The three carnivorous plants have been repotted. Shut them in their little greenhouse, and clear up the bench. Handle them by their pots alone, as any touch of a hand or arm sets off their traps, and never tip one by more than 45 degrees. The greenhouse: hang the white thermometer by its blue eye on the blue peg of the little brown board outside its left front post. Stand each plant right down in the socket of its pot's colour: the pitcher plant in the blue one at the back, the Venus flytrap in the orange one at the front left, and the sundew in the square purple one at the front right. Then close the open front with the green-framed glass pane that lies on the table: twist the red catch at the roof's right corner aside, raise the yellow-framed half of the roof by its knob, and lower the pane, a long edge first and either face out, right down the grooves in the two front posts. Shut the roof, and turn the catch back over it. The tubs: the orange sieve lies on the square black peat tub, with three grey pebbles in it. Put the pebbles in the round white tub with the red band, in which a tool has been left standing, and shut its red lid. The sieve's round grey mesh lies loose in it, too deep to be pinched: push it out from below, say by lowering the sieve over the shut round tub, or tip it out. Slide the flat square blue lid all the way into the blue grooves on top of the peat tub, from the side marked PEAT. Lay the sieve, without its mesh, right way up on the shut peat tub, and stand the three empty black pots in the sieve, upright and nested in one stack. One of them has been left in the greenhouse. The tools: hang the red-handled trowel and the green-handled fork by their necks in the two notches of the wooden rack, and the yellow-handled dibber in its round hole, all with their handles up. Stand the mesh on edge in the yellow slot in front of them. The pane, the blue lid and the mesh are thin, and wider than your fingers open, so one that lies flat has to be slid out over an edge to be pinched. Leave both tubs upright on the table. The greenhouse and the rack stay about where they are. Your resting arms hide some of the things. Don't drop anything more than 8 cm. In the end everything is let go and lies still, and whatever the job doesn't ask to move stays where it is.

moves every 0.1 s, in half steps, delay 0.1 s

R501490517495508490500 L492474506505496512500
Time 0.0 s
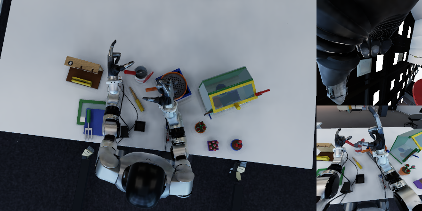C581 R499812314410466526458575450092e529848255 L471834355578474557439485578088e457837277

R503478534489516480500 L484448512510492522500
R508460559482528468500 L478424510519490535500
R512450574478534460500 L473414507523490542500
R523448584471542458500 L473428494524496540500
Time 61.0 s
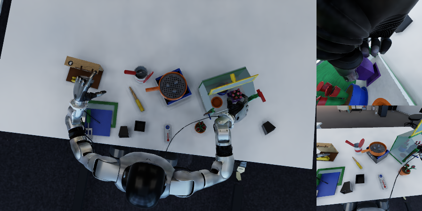C581 R585846311483556581401493484040e568831239 L447828323585515550481421558088e430841255

hold
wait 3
R497508495
R496516491
R495516494
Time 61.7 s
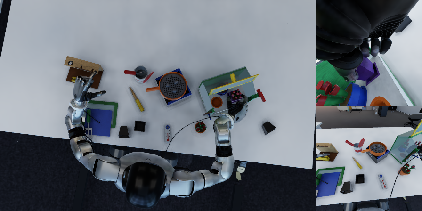C581 R585847310483557580401493484040e568831238 L447828323585515550481421558088e430841255

R498512501
R499510504
R501514504
R501514502
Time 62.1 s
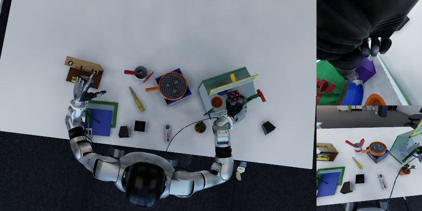C581 R585849310483556581402493484040e567832237 L447828323585515550481421558088e430841255

R499512502
R500512500
R500512500
R498512499
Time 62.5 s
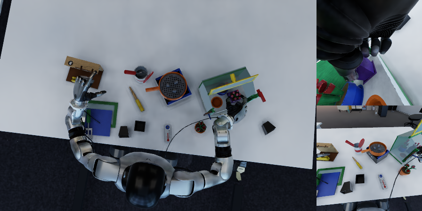C581 R585849311483555582401494484040e567833237 L447828323585515550481421558088e430841255

R499510498
R499510498
R496510499
R498508499
R499508498
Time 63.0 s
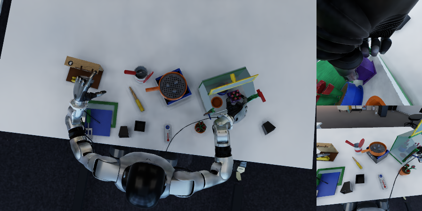C581 R585849311484555582401494485040e567833237 L447828323585515550481421558088e430841255

R499506498
R499506498
R499506498
R499504498
R500496500
R500486500
R502480501
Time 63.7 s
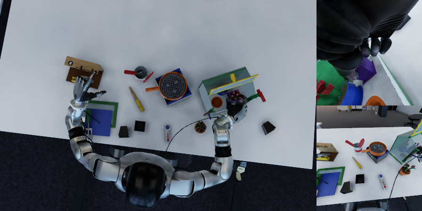C581 R585849311484556581401494485040e567833238 L447828323585515550481421558088e430841255

R501474502
R501476504
R501478504506500500490
R502478507509500498490
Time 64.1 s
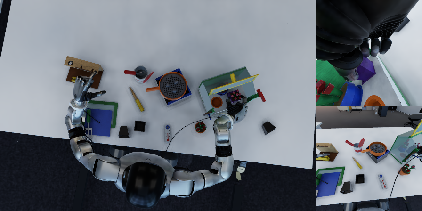C581 R585849310483559579401492485040e567832238 L447828323585515550481421558088e430841255

R502478507509500498490
R502478507509500498490
R502478507509500498490
R503478505507502498490
R503482505507502498490
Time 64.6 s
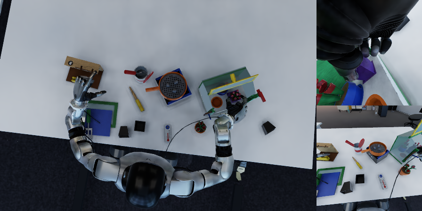C581 R585848310482558580402491484040e567832238 L447828323585515550481421558088e430841255

R503488503
R501494502
hold
hold
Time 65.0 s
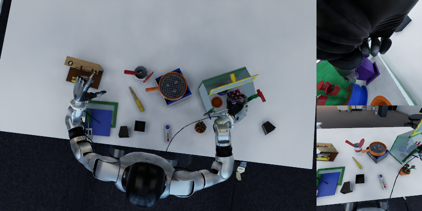C581 R585847311483556581401492485040e568831239 L447828323585515550481421558088e430841255

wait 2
R502502501500498500490
R502506501500494500490
R503508503501494498490
R504512501498494499490
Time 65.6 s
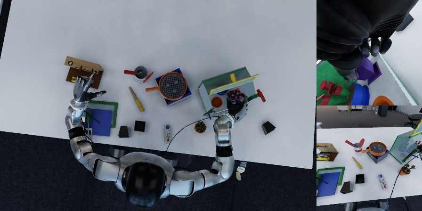C581 R585846312481555581402493482040e568831238 L447828323585515550481421558088e430841255

R504514499
R505516497498496499490
R505518497
R505520497
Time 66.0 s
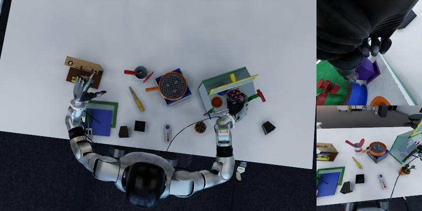C581 R585848312479555581402493480040e568831238 L447828323585515550481421558088e430841255

R505518497
R502520499
R501516498
R501512498
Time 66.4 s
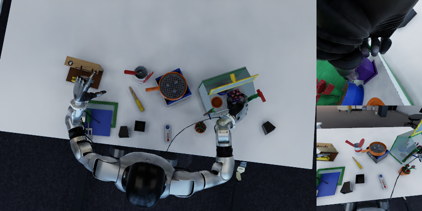C581 R585849312479555581402493479040e568832237 L447828323585515550481421558088e430841255

R501510498
R501508498
R501508498
R501508498
R502506499
R501504498
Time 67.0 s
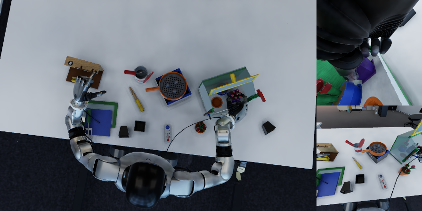C581 R585850312479555581402493479040e568832237 L447828323585515550481421558088e430841255

hold
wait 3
R500506500
R500512500
R500510500
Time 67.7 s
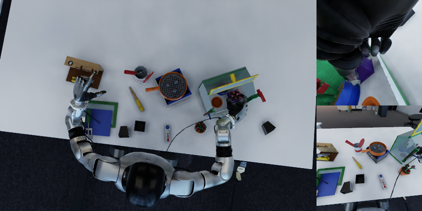C581 R585851311479556580402493480040e568832237 L447828323585515550481421558088e430841255

R502506501
R502502501500500500514
R502502501500500500513
R500502500500500500509
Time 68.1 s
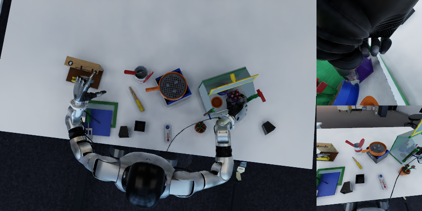C581 R585852312479555581402493479041e567833237 L447828323585515550481421558088e430841255

hold
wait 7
R502506480
R505510462
R503502455
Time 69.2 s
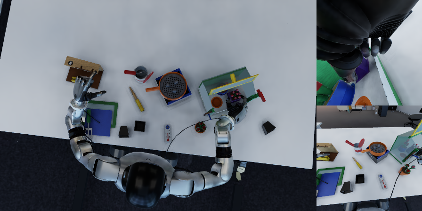C581 R586854309480557580402493480044e568833235 L447828323585515550481421558088e430841255

R502494459
R496492455504496499500
R496490449503494497500
R485484435503486488500
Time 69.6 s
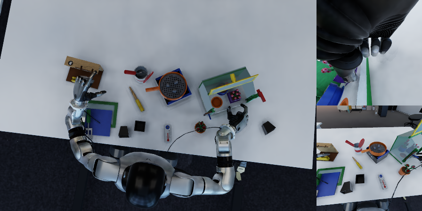C581 R587856300480557580402494479044e569832225 L447828323585515550481421558088e430841255

R476474426507480483500
R463468427510474480508
R460458436517472478508
R453460440519470478510e472472417
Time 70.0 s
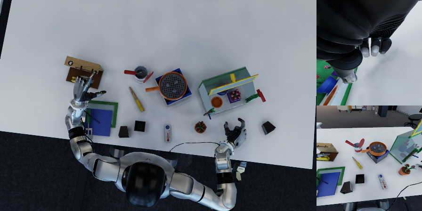C581 R583857284476561576405501470048e568826209 L447828323585515550481421558088e430841255

R448462443519470478508e463478420
R435466446519466478512
R421468448518460480509
R409472467515458492505
